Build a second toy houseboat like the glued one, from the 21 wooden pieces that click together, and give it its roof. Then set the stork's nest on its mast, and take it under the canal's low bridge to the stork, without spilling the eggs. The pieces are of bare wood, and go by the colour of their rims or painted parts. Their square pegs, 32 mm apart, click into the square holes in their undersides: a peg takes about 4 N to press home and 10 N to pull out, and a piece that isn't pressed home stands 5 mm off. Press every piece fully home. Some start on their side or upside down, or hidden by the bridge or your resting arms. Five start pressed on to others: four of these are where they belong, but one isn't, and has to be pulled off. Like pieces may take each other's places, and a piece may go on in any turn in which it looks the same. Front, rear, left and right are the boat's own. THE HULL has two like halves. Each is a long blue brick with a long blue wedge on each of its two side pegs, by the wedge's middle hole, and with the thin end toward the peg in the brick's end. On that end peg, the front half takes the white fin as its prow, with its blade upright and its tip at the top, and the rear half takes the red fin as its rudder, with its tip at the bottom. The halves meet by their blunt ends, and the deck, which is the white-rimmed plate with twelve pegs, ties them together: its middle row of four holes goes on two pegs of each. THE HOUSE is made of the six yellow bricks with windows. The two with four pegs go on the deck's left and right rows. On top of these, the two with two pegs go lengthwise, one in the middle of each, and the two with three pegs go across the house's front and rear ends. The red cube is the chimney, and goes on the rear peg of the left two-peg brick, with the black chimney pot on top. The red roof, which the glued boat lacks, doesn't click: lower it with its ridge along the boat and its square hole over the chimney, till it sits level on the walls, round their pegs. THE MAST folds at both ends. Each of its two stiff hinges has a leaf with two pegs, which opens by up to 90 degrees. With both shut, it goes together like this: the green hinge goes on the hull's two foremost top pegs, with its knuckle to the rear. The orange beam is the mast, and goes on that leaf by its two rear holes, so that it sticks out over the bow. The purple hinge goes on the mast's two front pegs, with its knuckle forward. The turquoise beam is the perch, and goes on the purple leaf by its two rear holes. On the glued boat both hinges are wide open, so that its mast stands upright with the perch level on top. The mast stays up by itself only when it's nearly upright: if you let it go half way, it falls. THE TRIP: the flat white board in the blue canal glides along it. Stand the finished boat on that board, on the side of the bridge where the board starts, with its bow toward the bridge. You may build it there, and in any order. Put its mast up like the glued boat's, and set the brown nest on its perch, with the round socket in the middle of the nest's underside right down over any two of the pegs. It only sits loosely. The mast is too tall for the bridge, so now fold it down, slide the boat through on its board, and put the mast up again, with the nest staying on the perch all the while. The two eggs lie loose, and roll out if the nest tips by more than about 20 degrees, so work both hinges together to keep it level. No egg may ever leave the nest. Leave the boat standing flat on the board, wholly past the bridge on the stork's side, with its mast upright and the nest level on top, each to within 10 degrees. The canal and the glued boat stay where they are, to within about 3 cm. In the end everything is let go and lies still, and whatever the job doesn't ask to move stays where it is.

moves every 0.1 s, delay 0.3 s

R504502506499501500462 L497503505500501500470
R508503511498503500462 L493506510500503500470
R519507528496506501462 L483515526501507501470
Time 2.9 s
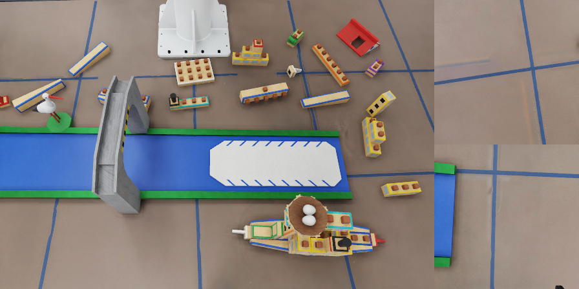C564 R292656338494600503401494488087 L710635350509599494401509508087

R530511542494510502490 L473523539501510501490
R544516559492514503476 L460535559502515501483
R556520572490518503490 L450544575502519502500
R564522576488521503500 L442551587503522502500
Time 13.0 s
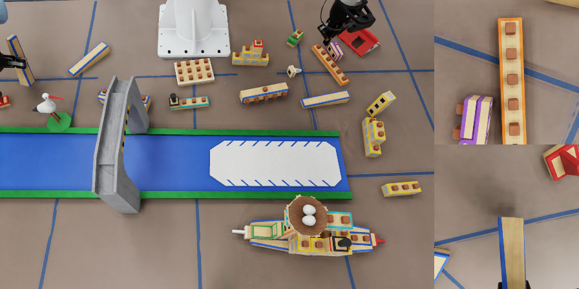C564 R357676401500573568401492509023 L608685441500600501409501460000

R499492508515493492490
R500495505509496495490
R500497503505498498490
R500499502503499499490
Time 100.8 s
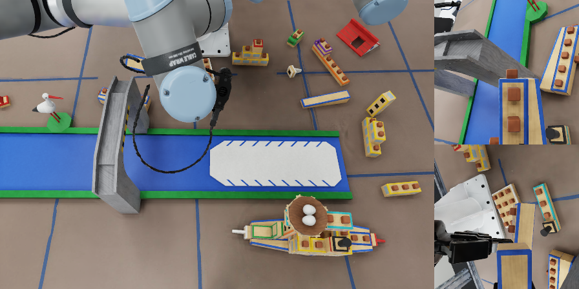C564 R483638361482568571477567429032 L482655379466569437485562577014

R503520512
R502511507
R501505503
R501502501
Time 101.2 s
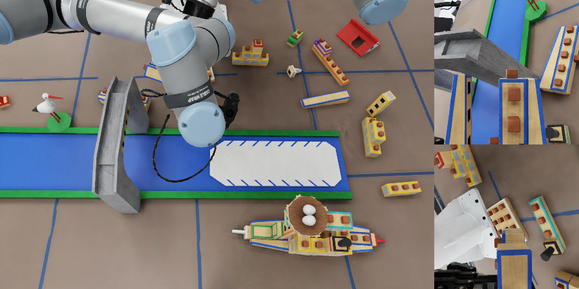C564 R488652366484564575469569434032 L482656379466570437485562577014

hold
hold
hold
R501503502
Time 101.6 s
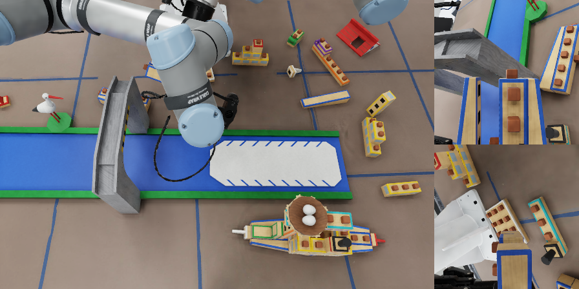C564 R488654367484564575468569435032 L482656379466570437485562577014

R500505505
R500507507
R499508508499500500490
R499507507
R499506507
R499504505
R500503504
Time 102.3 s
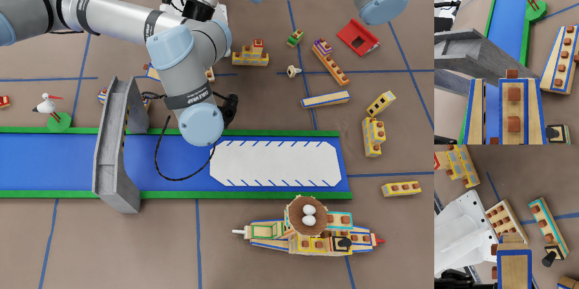C564 R488655368485564575468569435032 L482656379466570437485562577014

R500502503
R500502502
hold
hold
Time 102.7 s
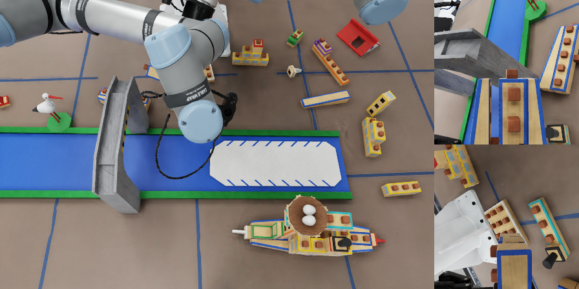C564 R488656369485565575468568434032 L482656379466570437485562577014

hold
R500502502
R500503503
R500504505
R499505506
R499505507
R499506507
R499505506
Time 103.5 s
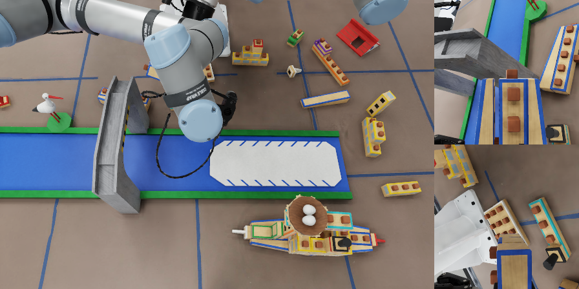C564 R488657370484565575468568434032 L482656379466570437485562577014

R500504505
R500503504
R500503503
R500502503 L500499498
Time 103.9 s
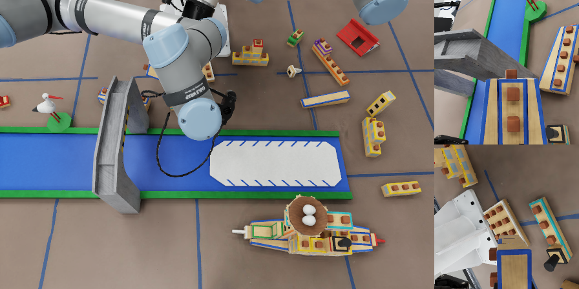C564 R488658371485565575468568434032 L482656379466570437485562577014

R500502502 L501499498
R500501502 L501499498
R500501502 L501499498
R500501502 L501499498
R500501502 L501499498
R500501502 L501499498
R500501502 L501499498
R500501502 L501499498
R500501502 L501499498
R500501502 L501499498
R500501502501500500519 L501499498
R500501502501500500519 L501499498
R500501502501500500519 L501499498
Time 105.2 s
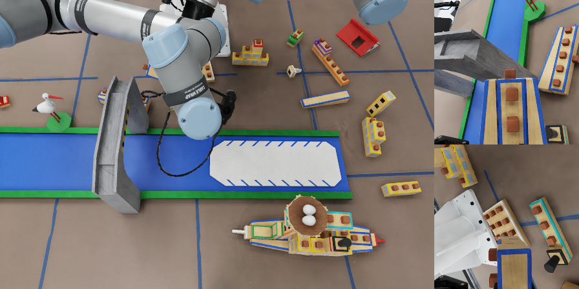C564 R488659372485565574468568434032 L482656379466570437485562577014

R500501502501500501519 L501499498
R500501501501500501514
hold
hold
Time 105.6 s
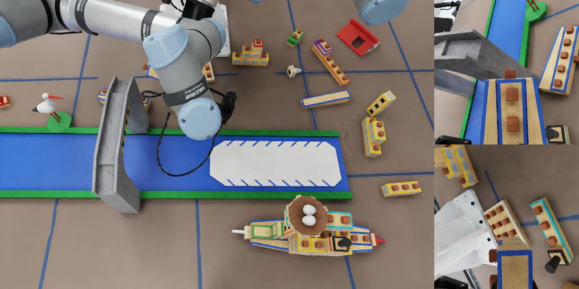C564 R488659372485565575468569434043 L482655379466569437485562577014

hold
hold
hold
hold
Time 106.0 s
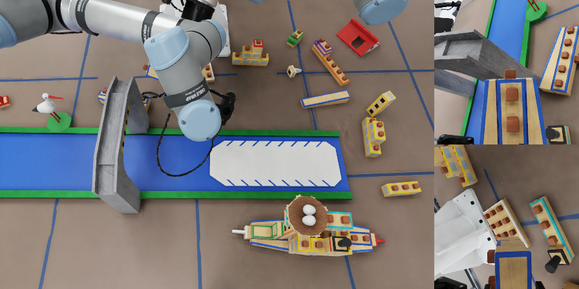C564 R488660372484564575467569435051 L482655379466569437485562577014

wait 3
R500496495
R501491490
R501477480
R500464469499501500500
R491447473497502500500
R482434480495504500500
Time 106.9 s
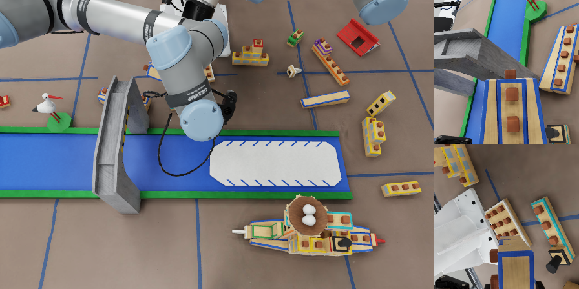C564 R488658372484564575468569435051 L482656379466570437485562577014

R462421491492507500500
R447412500489509500500
R422426508485513500500
R404441513482516500500
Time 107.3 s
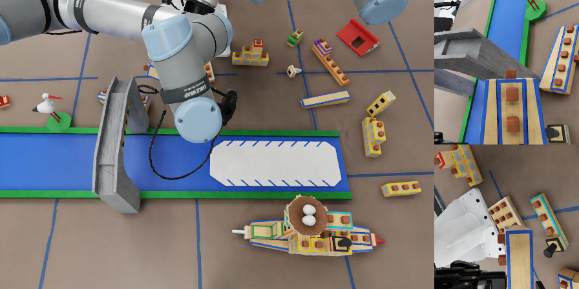C564 R486645365486566574467567434051 L482656379466570437485562577014

R388463517478519500500
R378479519477521500500
R372490521475522501500
R369495521475523501500
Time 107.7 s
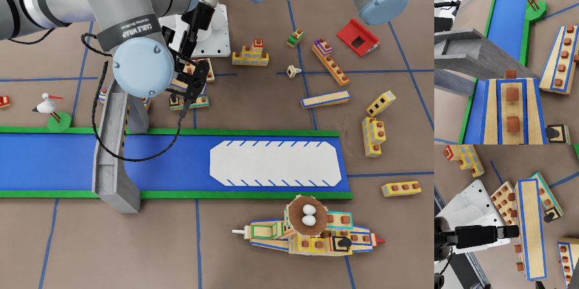C564 R468628367493575566459559430051 L482656379466570437485562577014

R369497522475523501500
R370497521475522500500
R375497521475521500500
R379497520476521500500
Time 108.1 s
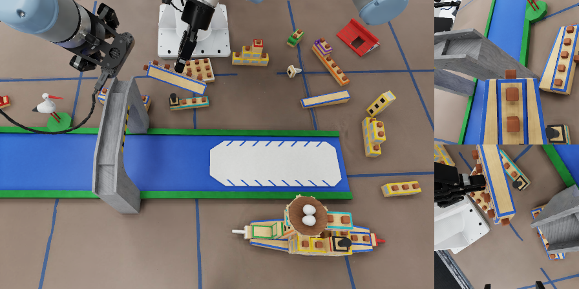C564 R441626370502585552448545428051 L482656379466570437485562577014

R385497520477520500500
R390497519478519500500
R394497518479518500500
R397497518479518500500
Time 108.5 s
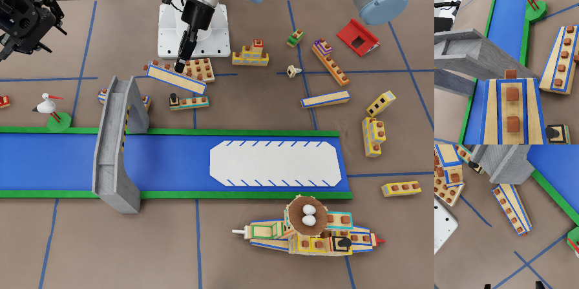C564 R410627374510594533435531430051 L482656379466570437485562577014

R400502517480517500500
R403507517481517500500
R409517516482516500500
R413526516483515500500
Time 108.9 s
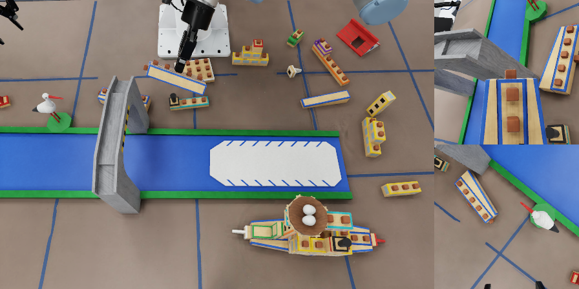C564 R381627378513598511424517437051 L482656379466570437485562577014

R420541514485514500500
R426552514486513500500
R434571512487511500500
R441586511489510500500
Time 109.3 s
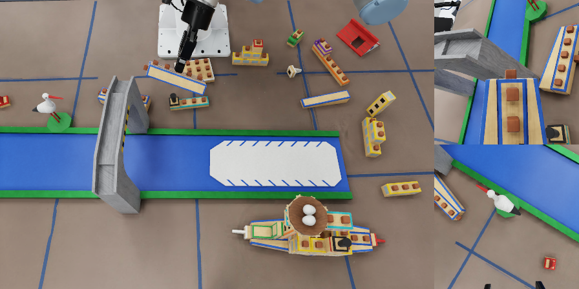C564 R362631380514599496417510444051 L482656379466570437485562577014

R451601510491509500500
R459611509492507500500
R467607508494506499500
R474600507495505499500
